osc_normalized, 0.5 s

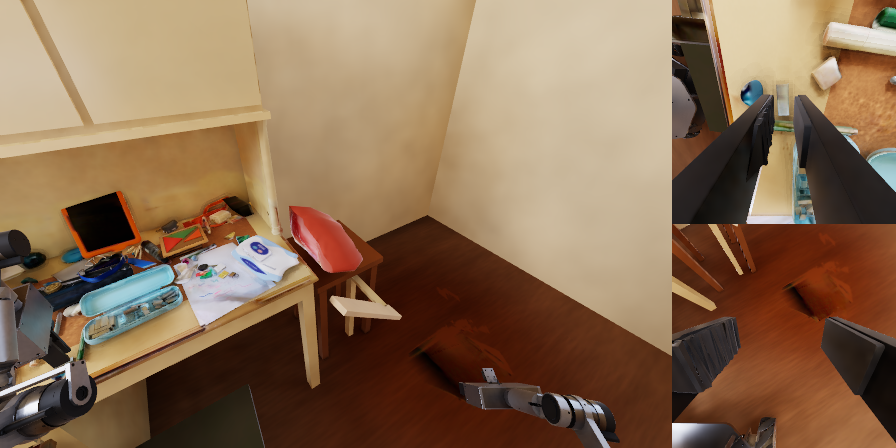R 615 -399 -186, 51 1 -86, 0 -100 -1, 72. L 591 625 34, 1 0 -100, 80 60 0, 18. Base. Camera 252 -2 627, 82 0 -57, 0 -100 0

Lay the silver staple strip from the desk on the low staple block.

[0.000, 0.000, 0.000, 0.000, 0.000, 0.000, -1.00, 0.008, -0.004, -0.027, -0.002, -0.006, 0.051, 0.50, 0.000, 0.000, 0.000]
